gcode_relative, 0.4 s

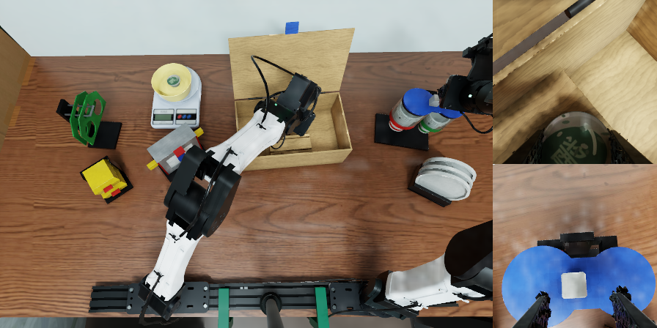R 442 -410 234, 60 -12 -79, -20 -98 0, 35. L 481 -95 71, 48 -34 -81, -58 -81 0, 35. Camera 64 34 799, 35 3 -94, 1 -100 -3

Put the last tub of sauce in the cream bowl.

T1 G91 G1 X0.0 Y0.0 Z0.0 A0.0 B0.0 C0.0 S35.9
T2 G91 G1 X-4.1 Y3.2 Z39.9 A0.5 B0.8 C0.0 S33.1
